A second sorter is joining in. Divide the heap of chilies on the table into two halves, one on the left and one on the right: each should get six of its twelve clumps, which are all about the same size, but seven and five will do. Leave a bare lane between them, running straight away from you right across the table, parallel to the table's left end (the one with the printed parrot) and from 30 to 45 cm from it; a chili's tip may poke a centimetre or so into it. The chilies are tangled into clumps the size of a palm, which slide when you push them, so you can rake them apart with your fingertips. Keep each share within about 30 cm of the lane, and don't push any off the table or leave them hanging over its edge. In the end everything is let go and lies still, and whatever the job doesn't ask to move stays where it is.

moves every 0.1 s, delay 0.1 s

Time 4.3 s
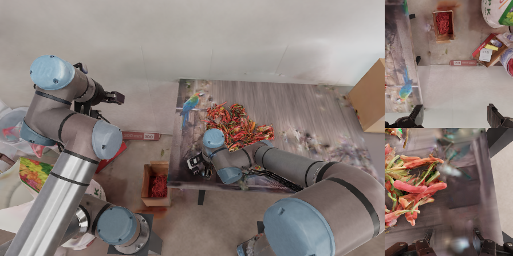C557 R521750351500600500479500402058 L427653377501588547400499505088

hold
hold
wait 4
R501501507
R503504513500499500500
R508505525500497500500
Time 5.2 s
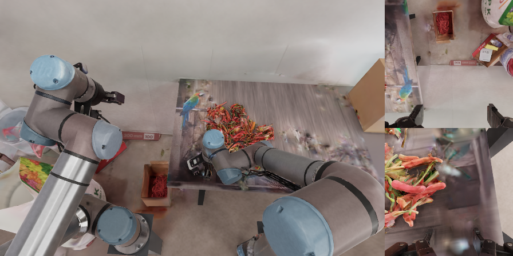C557 R521751351500600500479500402058 L427653377501588547400499505088

R511505536500496500500
R516504540500496500500
R520502540500496500500
R524501537500497500500
R528500534
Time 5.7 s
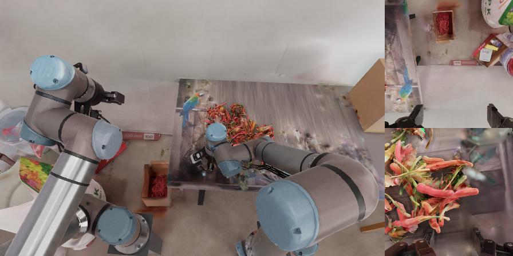C557 R525752359500600500482500402058 L427653377501588547400499505088

R532499529
R535499525
R537499520
R539499517
R540499514500501500500
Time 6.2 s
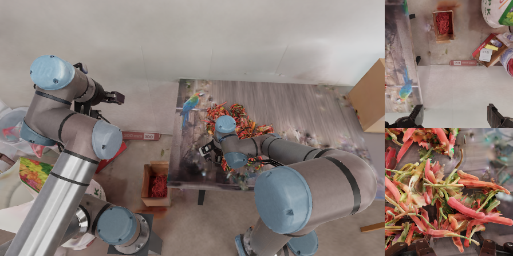C557 R536752368500600500483500401058 L427653377501588547400499505088

R540499513
R541499512
R541499512500502500500
R541499512
R541499512
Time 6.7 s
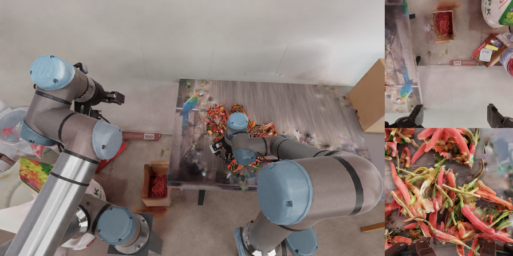C557 R548752371500600499482499402058 L427653377501588547400499505088

R541499512501502500500
R541498512
R541498512
R541498512
R541499512
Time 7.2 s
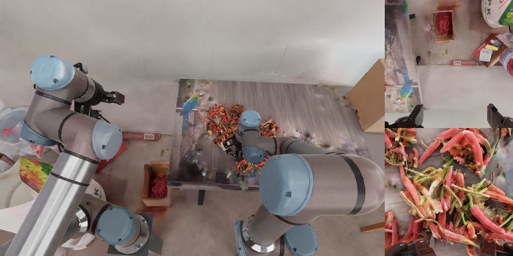C557 R560752374500600500481500402058 L427653377501588547400499505088

R541499512500501500500
R541499512
R541499512
R541499511
R541499512
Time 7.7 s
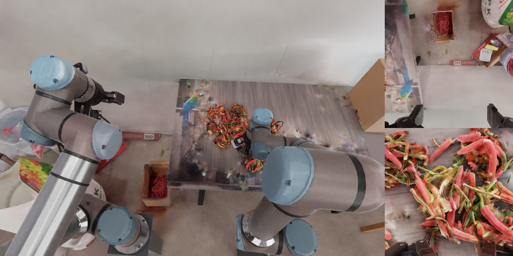C557 R572752377500600500480500402058 L427653377501588547400499505088

R541499512
R541499512
R541499512
R541499512
R541499512
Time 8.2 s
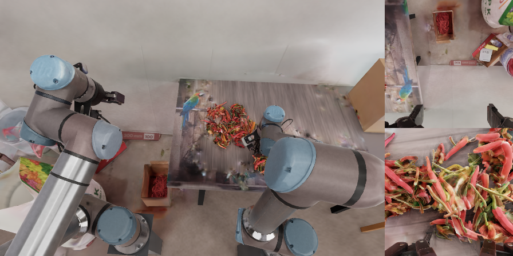C557 R583752380500600500480500402058 L427653377501588547400499505088

R541499512
R538499511
R536499510
R529499508
R523499506
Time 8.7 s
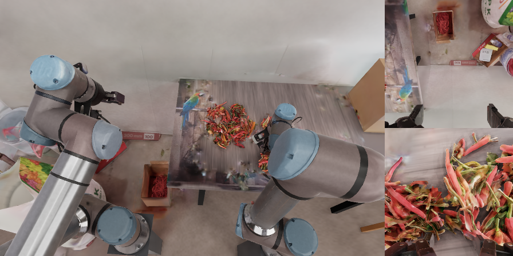C557 R596752383500600500480500402058 L427653377501588547400499505088

R515499504
R510499503
R506499502
R503500502
R502500501
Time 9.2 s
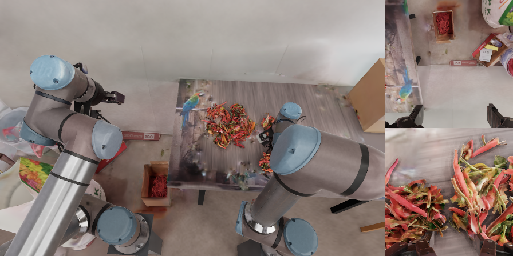C557 R599752383500600500480500402058 L427653377501588547400499505088

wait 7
R493500502
R486500504
R469500508
R455500511500498500500
R448500508
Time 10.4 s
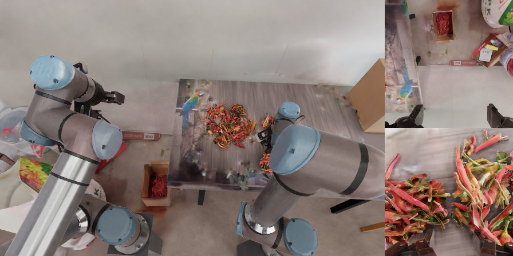C557 R595752385500600500480500402058 L427653377501588547400499505088

R445500504500497500500
R451500491
R457501479500497500500
R469501464
R479500452
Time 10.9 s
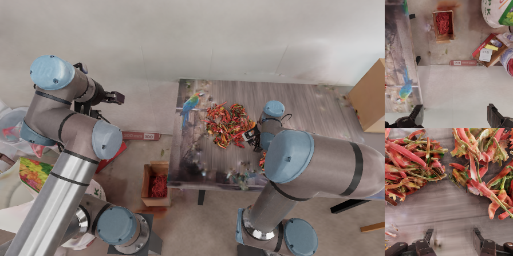C557 R581752384500600500483500402058 L427653377501588547400499505088

R491500447
R499500446
R511500456
R521500466
R530500482
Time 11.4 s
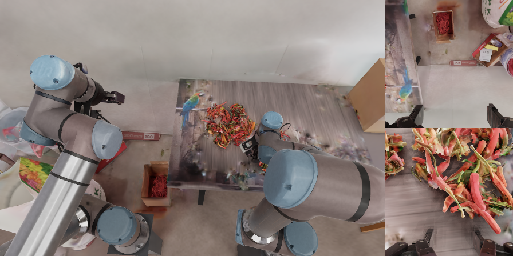C557 R579752370500600500484500401058 L427653377501588547400499505088

R535500494
R535500505
R534500512
R525500521500501500500
R517500528500502500500
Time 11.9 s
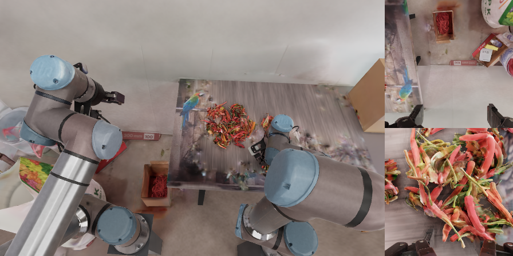C557 R589752370500600500484500401058 L427653377501588547400499505088

R501501534
R487501537499503500500
R474501540499503500500
R464501542499503500500
R459501541
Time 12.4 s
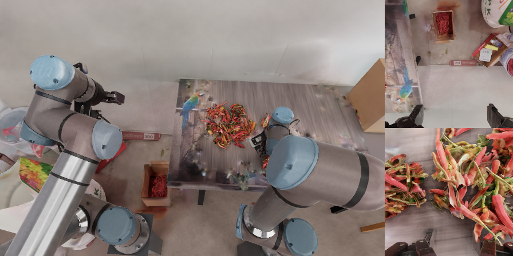C557 R588752381500600500481500402058 L427653377501588547400499505088

R456501540
R454501534500498500500
R453500529500496500500
R455500520500493500500
R457500514500491500500
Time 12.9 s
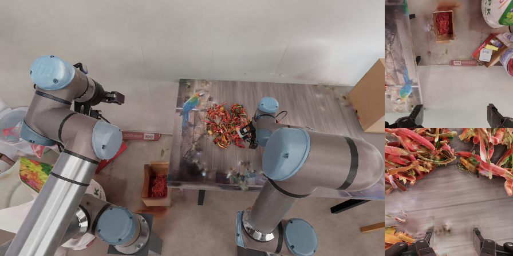C557 R575752392500600500482500402058 L427653377501588547400499505088

R458500507500489500500
R459501503500487500500
R459501500500486500500
R459501498499485500500
R459501496499484500500
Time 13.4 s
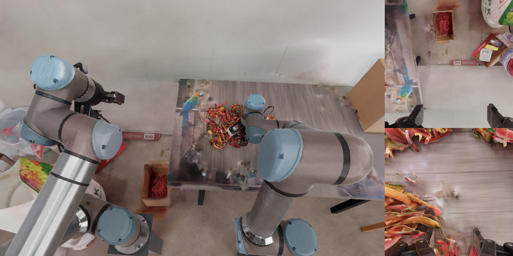C557 R563752394500600500494500400058 L427653377501588547400499505088

R459501496499484500500
R459501495500484500500
R459500495500484501500
R462500496500485501500
R465500496500486500500
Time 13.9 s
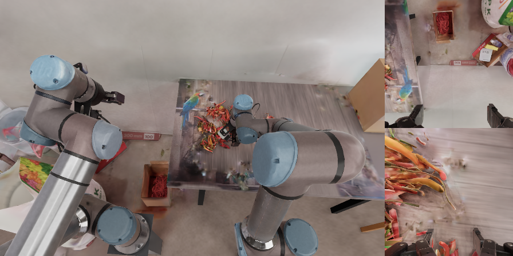C557 R551752394500600500511500401058 L427653377501588547400499505088

R472500497499489500500
R477501497499491500500
R485501497499494500500
R491501498500496500500
R495501498
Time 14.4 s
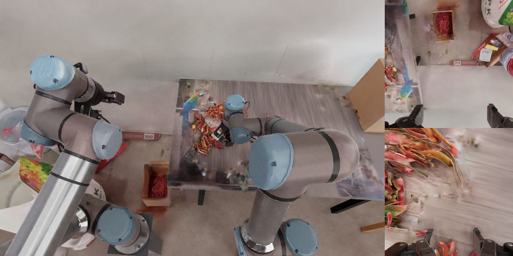C557 R544752393500600500520500402058 L427653377501588547400499505088

R497500499
R498500499
R499501499
R499501499
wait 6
R507500503
R513499507500499500500
R530499516500498500500
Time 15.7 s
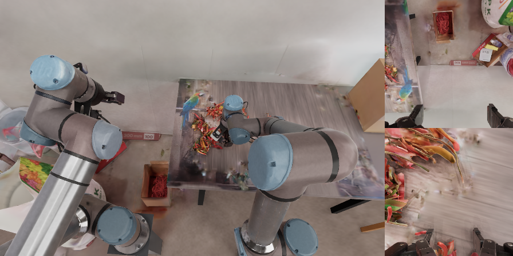C557 R544752393500600500522500402058 L427653377501588547400499505088

R544499524500496500500
R553499529500496500500
R558499531500496500500
R557499529500497500500
R554499527
